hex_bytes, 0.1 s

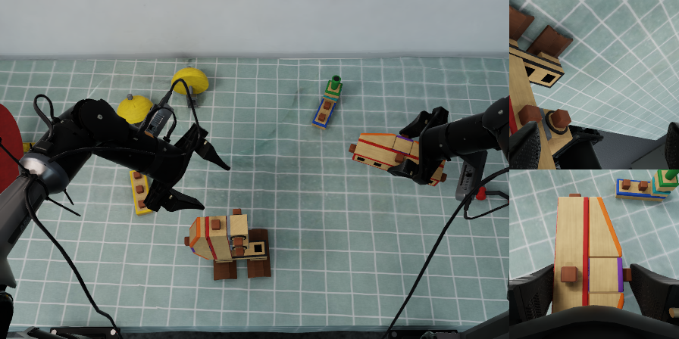R 275 753 364, -42 88 23, 37 -7 93, 74. L -76 667 268, 64 77 -5, 55 -41 73, 69. Camera 852, 0 92 40, 100 0 0

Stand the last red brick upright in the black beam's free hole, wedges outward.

83B8048107FC8147ACA8B80580F80D7E37E079288C
